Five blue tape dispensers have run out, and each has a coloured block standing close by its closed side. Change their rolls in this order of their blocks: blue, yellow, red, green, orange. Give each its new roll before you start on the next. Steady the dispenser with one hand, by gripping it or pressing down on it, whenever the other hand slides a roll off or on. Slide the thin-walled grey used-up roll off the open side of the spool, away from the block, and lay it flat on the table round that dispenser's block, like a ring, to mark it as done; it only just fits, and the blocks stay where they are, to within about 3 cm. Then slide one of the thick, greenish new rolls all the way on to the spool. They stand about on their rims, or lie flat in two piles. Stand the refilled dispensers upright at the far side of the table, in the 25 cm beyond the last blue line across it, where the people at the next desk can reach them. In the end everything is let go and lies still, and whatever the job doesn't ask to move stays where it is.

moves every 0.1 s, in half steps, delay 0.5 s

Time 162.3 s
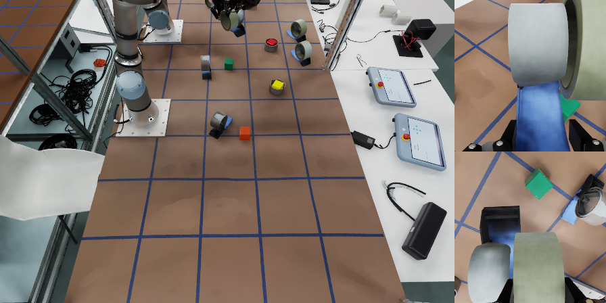C559 R508667558471590532419495441049 L505691578540572443421496439054

R529504519
R522504515
R518502512
R512506508
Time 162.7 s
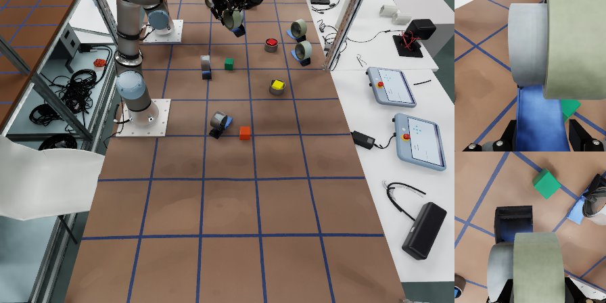C559 R512667561471590532419495441049 L505691578540572443421496439054

R508508506
R504510504500500500540
R504508502500500500540
R504506502500500498540
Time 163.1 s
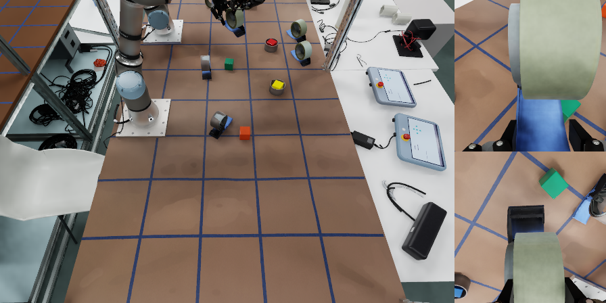C559 R516667563471590532419495441049 L505691578540572443421496439054

R502506500500500500540
R502506500500500500540
R502504500500498500524
R504494498500498500510
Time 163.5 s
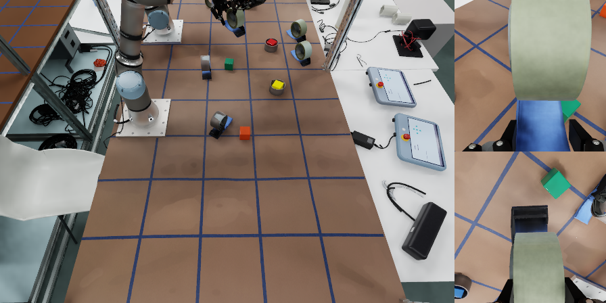C559 R516668564471590532419495441049 L505691578540572443421496439054

R508484494
R510474492
R512468488
R512464486
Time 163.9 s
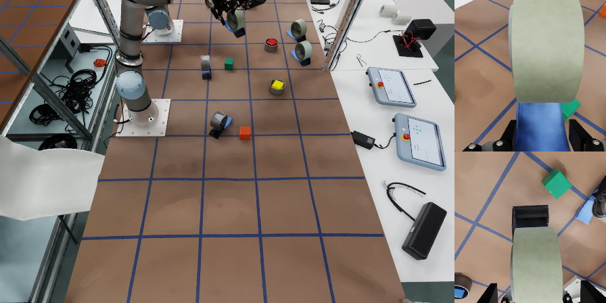C559 R517668564471590532419495441084 L505691578540572443421496439054

R512462486
R512462486
R512462486
R510470490
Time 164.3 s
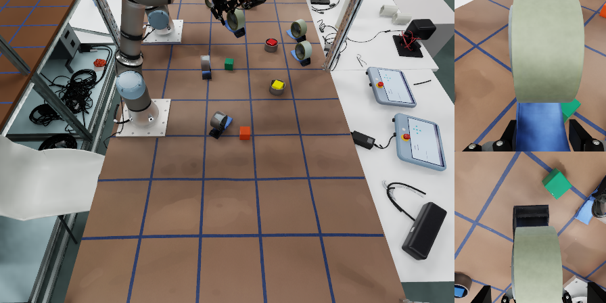C559 R517667564471590532420495441088 L505691578540572443421496439054

R508480492
R504488494
R504494496
R502496498
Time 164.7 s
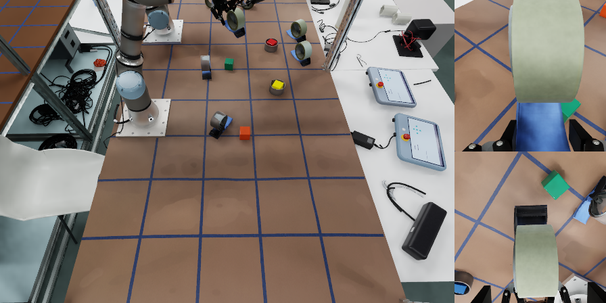C559 R518663562471590532420495441088 L505691578540572443421496439054

R502498498
hold
hold
hold
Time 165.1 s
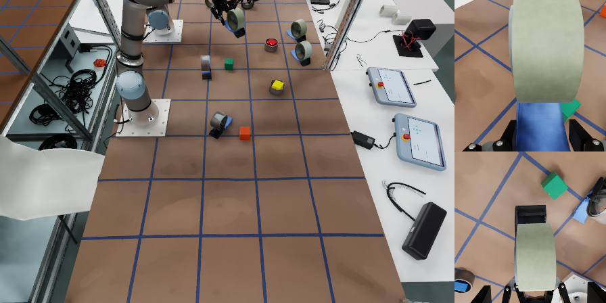C559 R519660561471590532420495441088 L505691578540572443421496439054

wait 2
L510500508500498500490
L545496527502492500490
L598494555504482500490
L661494594506470500490
L722500636506458502490
L689502619506464502490
L726514652506456500490
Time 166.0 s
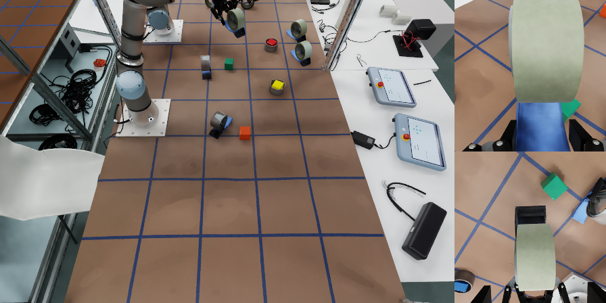C559 R519660561471590532420495441088 L506692578540572443421495439054

L669514617504466500490
L710530658504456500490
L661526624504466500490
L705548671504456498490
